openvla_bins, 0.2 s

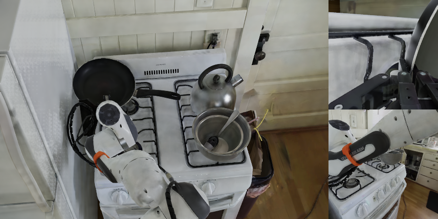R -230 3 1487, -16 -4 99, -12 -99 -6, 5. Camera 1220, 0 -62 -78

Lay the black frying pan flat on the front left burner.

128 128 128 128 128 128 1
